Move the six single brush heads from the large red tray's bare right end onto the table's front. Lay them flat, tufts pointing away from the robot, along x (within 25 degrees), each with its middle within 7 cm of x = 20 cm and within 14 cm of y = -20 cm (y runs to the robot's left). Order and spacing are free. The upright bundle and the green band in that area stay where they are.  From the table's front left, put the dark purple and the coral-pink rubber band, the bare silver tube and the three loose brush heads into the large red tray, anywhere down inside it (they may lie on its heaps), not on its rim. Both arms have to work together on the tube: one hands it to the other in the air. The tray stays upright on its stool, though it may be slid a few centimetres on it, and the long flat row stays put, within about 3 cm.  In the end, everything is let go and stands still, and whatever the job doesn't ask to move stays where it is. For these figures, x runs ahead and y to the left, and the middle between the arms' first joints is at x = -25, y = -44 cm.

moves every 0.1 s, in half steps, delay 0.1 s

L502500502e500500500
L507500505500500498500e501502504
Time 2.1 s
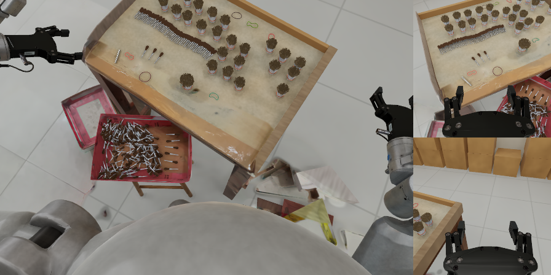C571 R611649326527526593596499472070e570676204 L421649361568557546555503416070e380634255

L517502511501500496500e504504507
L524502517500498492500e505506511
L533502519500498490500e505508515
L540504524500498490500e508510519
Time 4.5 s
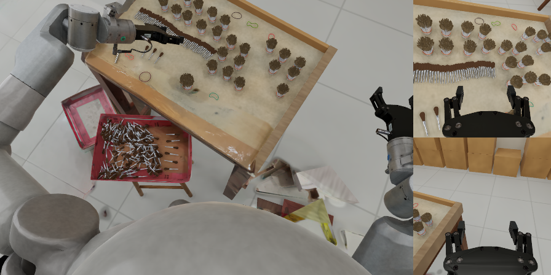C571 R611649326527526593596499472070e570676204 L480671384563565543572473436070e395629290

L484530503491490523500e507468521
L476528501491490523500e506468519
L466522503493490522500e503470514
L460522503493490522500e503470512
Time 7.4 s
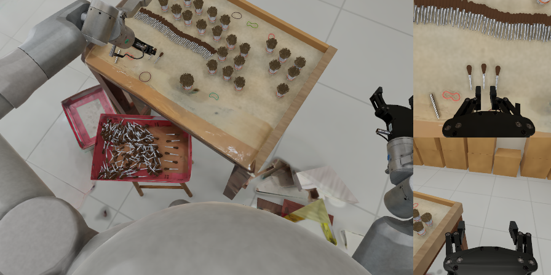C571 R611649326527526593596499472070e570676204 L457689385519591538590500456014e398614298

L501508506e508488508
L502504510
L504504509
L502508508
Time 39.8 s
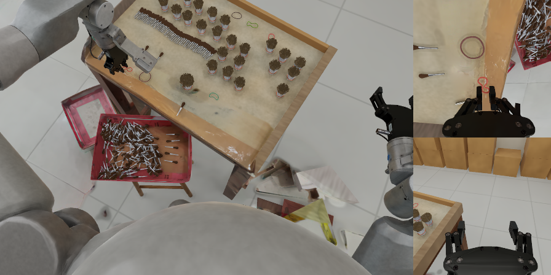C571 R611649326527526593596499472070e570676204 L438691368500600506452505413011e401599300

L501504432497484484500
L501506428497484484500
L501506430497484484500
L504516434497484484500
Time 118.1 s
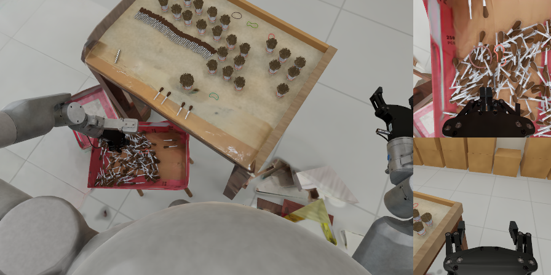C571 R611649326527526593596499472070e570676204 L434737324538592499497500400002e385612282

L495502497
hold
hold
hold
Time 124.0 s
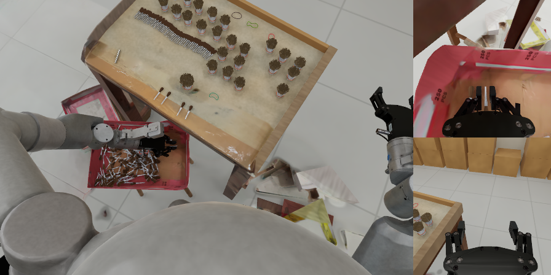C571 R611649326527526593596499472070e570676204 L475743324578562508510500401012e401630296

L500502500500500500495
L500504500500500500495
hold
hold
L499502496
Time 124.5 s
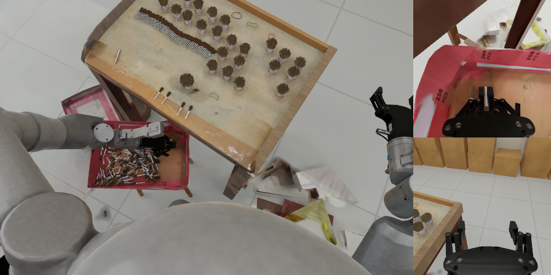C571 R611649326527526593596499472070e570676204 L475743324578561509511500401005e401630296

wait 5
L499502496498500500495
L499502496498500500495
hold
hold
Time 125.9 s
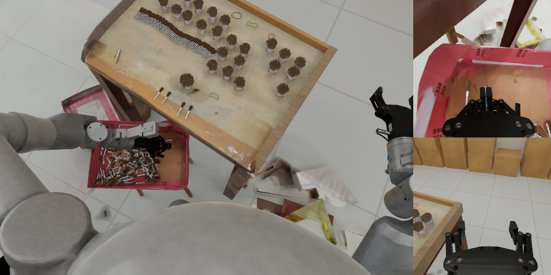C571 R611649326527526593596499472070e570676204 L470738321578562507510498400001e397625294

L492480512
L506492507
L504494507
L503494505
L504494507
L503496505
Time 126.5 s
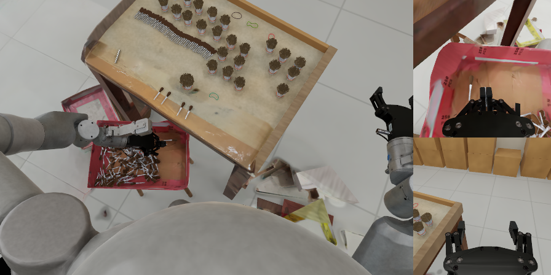C571 R611649326527526593596499472070e570676204 L467734322578562508510499401001e393622291

L503496503
hold
hold
hold
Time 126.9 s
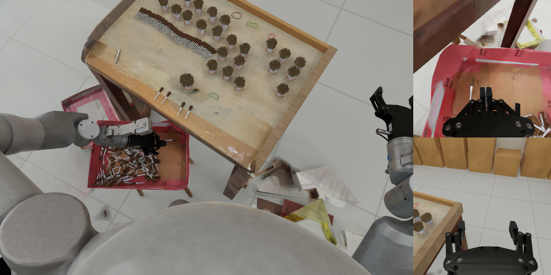C571 R611649326527526593596499472070e570676204 L468733323578562508510499401001e393621291

hold
L499490496501508504500
L499478488499514506500
L504458483500524508500
L507448478498532511500
L511442483501536512500
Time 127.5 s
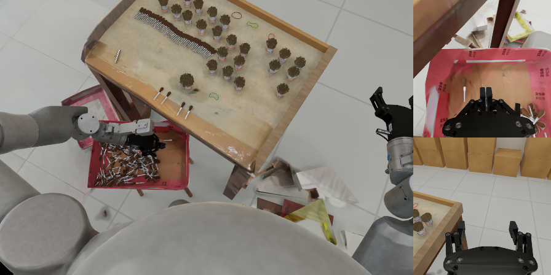C571 R611649326527526593596499472070e570676204 L467729318575566496497498400001e391618289

L511442485503536512500
L513444485505534511500
L513446485507534513500
L515448486507536513500
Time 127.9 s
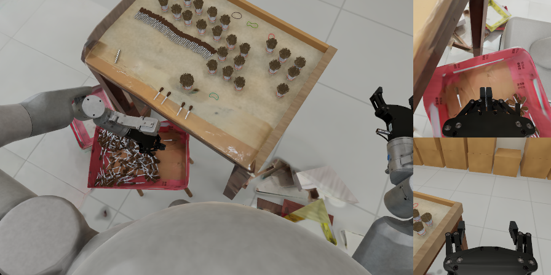C571 R611649326527526593596499472070e570676204 L469719314564574479471497404001e389614287

L518450488509536512500
L520456489511534512500
L524458489511534512500
L525460491512536510500
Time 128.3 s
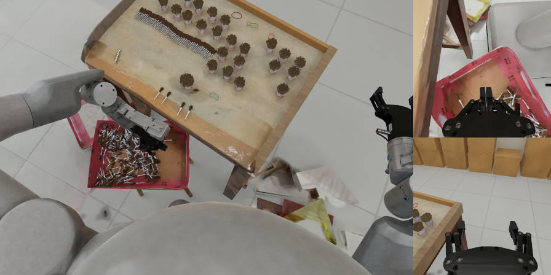C571 R611649326527526593596499472070e570676204 L471710311550581469449499414001e389612288

L527462492514536509500
L526468496514536509500
L528468498516536509500
L529472500516536507500
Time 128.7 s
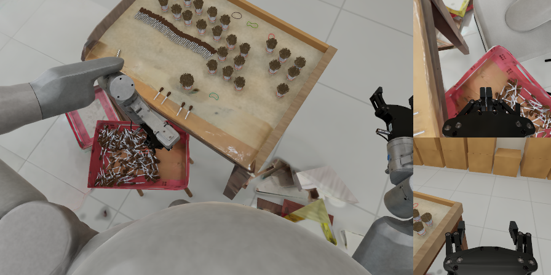C571 R611649326527526593596499472070e570676204 L476702309533588467427502432001e393610293

L529472500515536505500
L526476507515536505500
L526476509515538505500
L525478511513538503500
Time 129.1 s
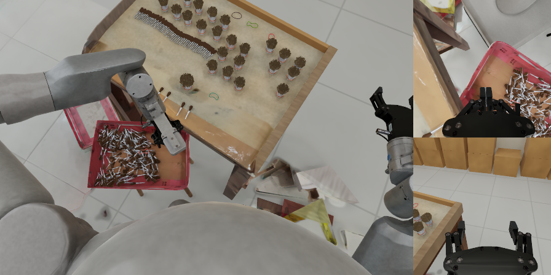C571 R611649326527526593596499472070e570676204 L481698310522593469412505453001e400608299

L524480515511538504500
L521482522511538504500e548468534
L522482524511538504500e552460534
L519484531511536504500
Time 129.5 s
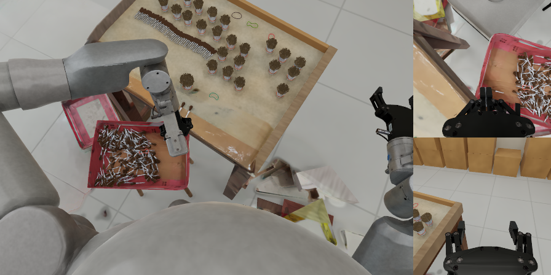C571 R611649326527526593596499472070e570676204 L485694313513595471403506476001e407605305

L518486535509538504500
L516490535508538507500
L518490537510538506500e562460523
L518494537509538504500e564454521
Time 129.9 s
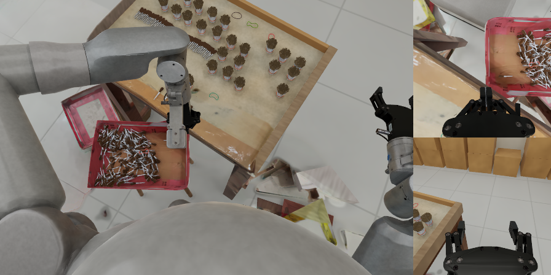C571 R611649326527526593596499472070e570676204 L488692319503597474400504504001e417600310

L515496540509538504500
L514508536507532505500
L512516526505524503500e547482510
L508518519504518501500e538482506
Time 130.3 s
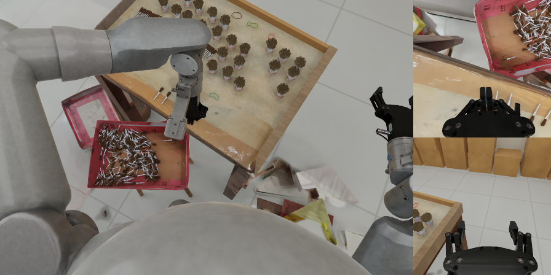C571 R611649326527526593596499472070e570676204 L491692326496598479404502528001e427595313

L502512520505516503500
L502512510502510502500
L501514504
L500514502
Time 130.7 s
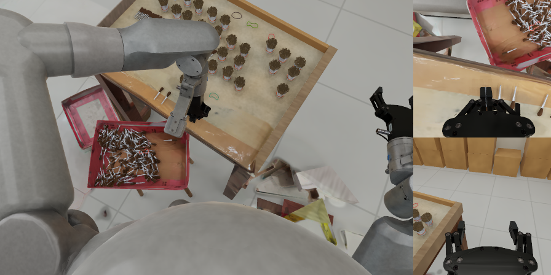C571 R611649326527526593596499472070e570676204 L492695329493598482407500537001e433594314

L500512502
L500512502500502502500
L501512504
L500508502
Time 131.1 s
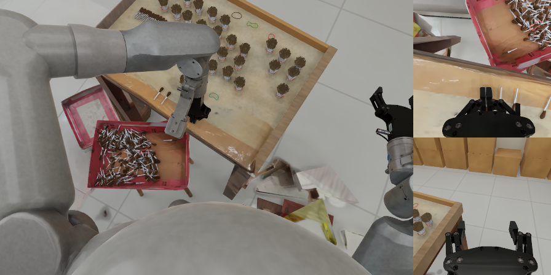C571 R611649326527526593596499472070e570676204 L493697329493598482407500538001e433595315

hold
hold
hold
L500502500502502500514
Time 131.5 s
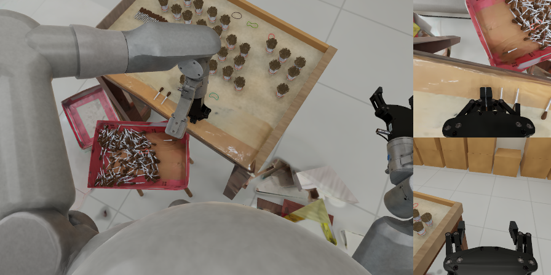C571 R611649326527526593596499472070e570676204 L492697329492598482407500538001e434595315

L500500500502502500512
L500500498500500500509
hold
hold
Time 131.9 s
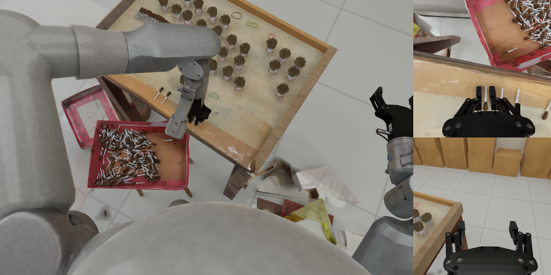C571 R611649326527526593596499472070e570676204 L493697329493598483408500538012e433595315

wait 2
L493484497498494500500
L489468494496488501500
L479468488492478500500
L469478482490468500500
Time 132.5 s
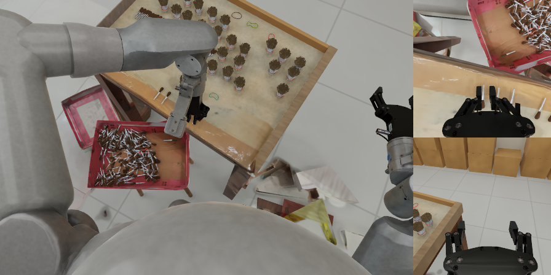C571 R611649326527526593596499472070e570676204 L491693327494598479405501530012e430593314

L463490480490464502500
L463496480488464501500e458494485
L464500477487464499500
L465504479489464498500
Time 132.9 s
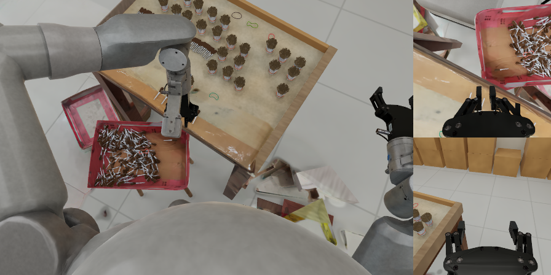C571 R611649326527526593596499472070e570676204 L483692323500595470400501504012e421592311

L467506479487464499500
L467508481487464497500
L466510483489464496500e439528472
L468512483489464494500e438534469
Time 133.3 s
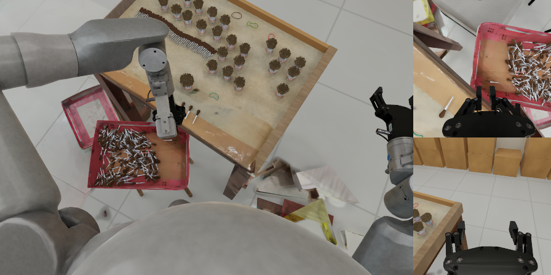C571 R611649326527526593596499472070e570676204 L477693320509593464402502481012e413594307

L471516482487464495500
L472518486487464495500
L473520488486464493500
L471522490488462492500e450536460
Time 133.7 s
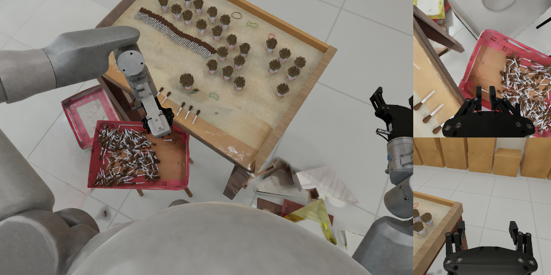C571 R611649326527526593596499472070e570676204 L472696317522589461410503456012e402600301

L472526494488462492500e452538459
L474528493488464492500
L475532499488464492500
L478534503488462490500
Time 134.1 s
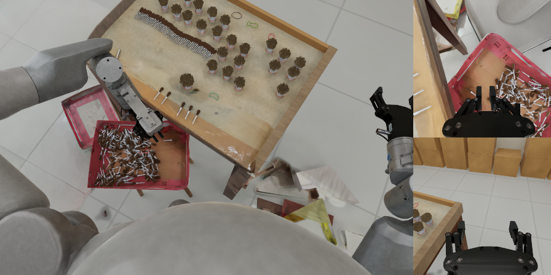C571 R611649326527526593596499472070e570676204 L467701316537584461425503434012e394606294

L477540505490462490500
L475542506490464490500
L477542505490464490500
L477544509490464490500e488522482
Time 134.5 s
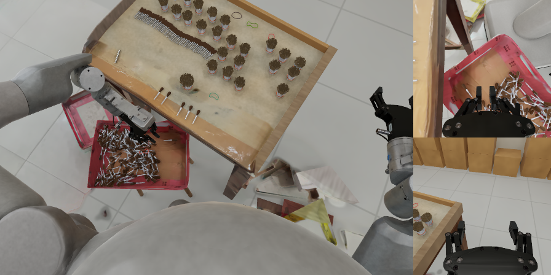C571 R611649326527526593596499472070e570676204 L463708318553578467445503417012e390609289

L479546509491466488500e491522488
L479550509491464488500
L479554509492464490500
L480554513492466490500
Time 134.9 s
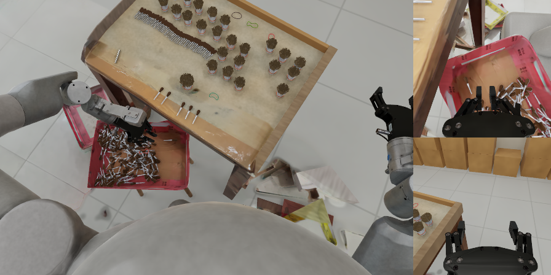C571 R611649326527526593596499472070e570676204 L460716321568571479468503405012e389612288

L484554512493468487500
L486552511495470489500
L488540503497480495500
L492532502497486495500e504524501
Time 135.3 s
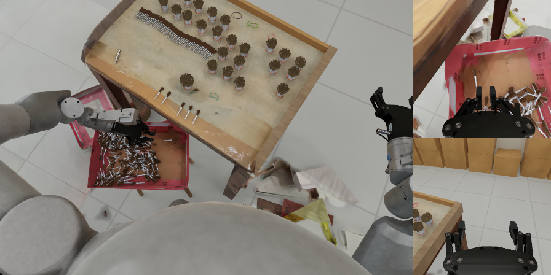C571 R611649326527526593596499472070e570676204 L458725325577564493490501400012e391616290

L495526507499484494500e506526501
L495528505497486495500
L497522503497490497500
L497518503499492496500
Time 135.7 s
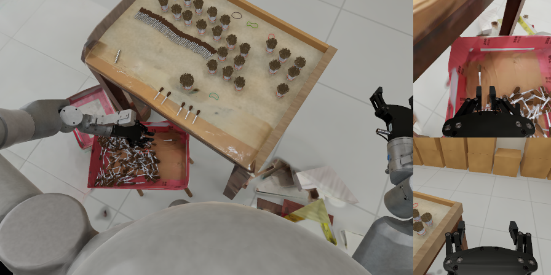C571 R611649326527526593596499472070e570676204 L457729327580560501501501400012e393620291

L498514502499492496500
L498512500
L500510500500496498500
L499510504500494498500
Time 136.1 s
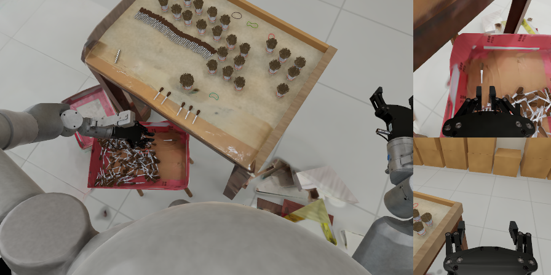C571 R611649326527526593596499472070e570676204 L457732328581558505505500400012e394622292

L498514502500494498500
L498510502
L500506500
hold
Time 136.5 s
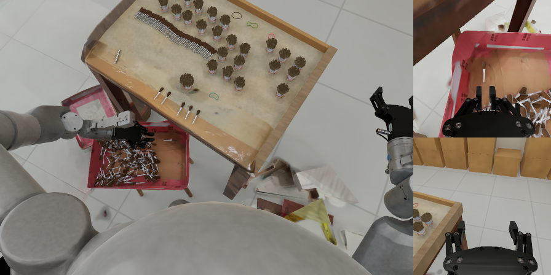C571 R611649326527526593596499472070e570676204 L457733328581558507508500400012e395624293

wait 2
L527510502500496500500
L548516502500492500500
L550514495
L536516498500498498500
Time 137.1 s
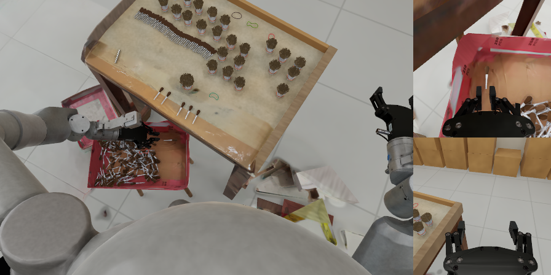C571 R611649326527526593596499472070e570676204 L462735329581558510512500401012e397625294

L529520500
L525520501500498500500
L519516502
L515514501
